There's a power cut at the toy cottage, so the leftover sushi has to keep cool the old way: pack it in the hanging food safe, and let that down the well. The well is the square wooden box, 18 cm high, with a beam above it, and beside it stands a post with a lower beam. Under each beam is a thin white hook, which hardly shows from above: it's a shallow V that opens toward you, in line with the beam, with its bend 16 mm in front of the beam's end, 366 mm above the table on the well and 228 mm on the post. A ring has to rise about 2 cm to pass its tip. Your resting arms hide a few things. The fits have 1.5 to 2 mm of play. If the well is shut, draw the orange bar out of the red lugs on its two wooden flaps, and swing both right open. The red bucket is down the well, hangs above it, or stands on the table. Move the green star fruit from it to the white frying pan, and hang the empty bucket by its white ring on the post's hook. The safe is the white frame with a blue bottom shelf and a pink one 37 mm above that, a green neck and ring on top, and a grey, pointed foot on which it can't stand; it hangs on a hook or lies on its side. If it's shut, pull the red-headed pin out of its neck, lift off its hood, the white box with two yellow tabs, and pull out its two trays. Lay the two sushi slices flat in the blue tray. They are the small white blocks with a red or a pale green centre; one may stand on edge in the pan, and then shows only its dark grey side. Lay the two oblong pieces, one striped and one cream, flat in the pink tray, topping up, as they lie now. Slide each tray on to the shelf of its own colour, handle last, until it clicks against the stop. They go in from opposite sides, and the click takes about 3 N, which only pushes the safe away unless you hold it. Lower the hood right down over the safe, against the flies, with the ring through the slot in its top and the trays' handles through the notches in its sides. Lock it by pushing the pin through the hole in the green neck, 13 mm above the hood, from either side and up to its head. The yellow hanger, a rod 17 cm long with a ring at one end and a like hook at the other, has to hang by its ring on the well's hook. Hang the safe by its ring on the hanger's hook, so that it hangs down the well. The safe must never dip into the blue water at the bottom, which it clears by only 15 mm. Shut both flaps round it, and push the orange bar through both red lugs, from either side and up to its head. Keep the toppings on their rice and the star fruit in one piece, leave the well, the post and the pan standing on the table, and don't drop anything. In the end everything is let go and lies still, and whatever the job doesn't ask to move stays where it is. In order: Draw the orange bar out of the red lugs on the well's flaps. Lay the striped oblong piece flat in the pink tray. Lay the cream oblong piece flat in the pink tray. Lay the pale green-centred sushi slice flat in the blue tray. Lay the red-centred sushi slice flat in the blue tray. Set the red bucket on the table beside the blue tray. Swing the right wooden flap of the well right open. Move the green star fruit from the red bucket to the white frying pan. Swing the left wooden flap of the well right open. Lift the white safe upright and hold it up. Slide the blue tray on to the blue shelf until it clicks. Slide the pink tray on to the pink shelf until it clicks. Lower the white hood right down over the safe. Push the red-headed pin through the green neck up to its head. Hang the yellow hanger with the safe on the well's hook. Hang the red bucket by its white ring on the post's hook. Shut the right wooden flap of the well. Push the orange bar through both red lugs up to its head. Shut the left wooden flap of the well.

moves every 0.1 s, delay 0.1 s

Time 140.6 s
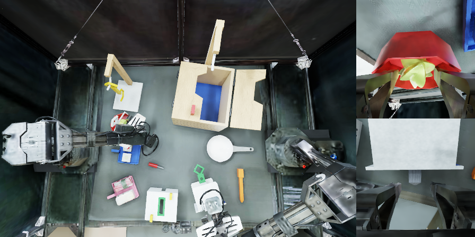C580 R530697189497598518404501473042 L434714279448581529548500588049

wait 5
L504492497499501498500
L507484495499501497500
L509479494499501497500
L509479494
L512481493
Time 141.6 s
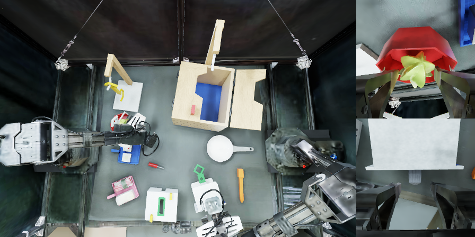C580 R530697189497598518404501473042 L435709278449581528548500588049

L513482492
L517487490
L519492488500500500500
L521491487
L522488486500501501500
